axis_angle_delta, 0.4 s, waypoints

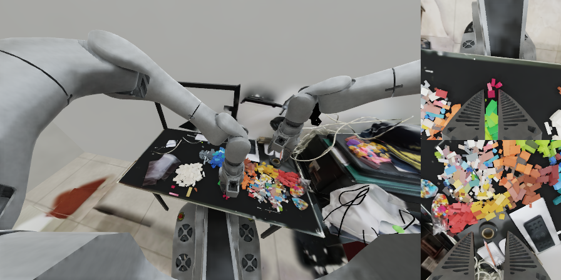R 311 -326 109, 15 -15 -98, 72 69 0, 69. L 158 -56 21, 0 0 -100, 12 99 0, 27. Base. Camera -108 25 597, 75 1 -67, 0 -100 -1

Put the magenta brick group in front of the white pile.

right rotation: -0.31 -0.17 0.94 0.4; gripper: 7.1
left position: -0.1 -0.1 -0.4; gripper: 2.8
base: 0.0 0.0 0.0
